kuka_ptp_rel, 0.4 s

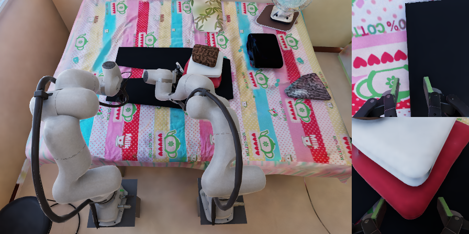R joints 6 68 33 -67 -90 97 129, 750 -148 36, 36 -74 -57, -90 -44 1, 90. L joints 13 30 -15 -119 13 147 -91, 590 271 37, 0 0 -100, 99 -13 0, 48. Camera -145 -40 1197, 46 -3 -89, -3 -100 2

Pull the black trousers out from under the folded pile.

R: PTP_REL {A1 0.02, A2 0.03, A3 0.00, A4 0.14, A5 0.25, A6 0.04, A7 -0.54}
L: PTP_REL {A1 -0.41, A2 1.18, A3 0.54, A4 0.20, A5 0.33, A6 1.00, A7 -0.19}
L: GRIP(47.9)
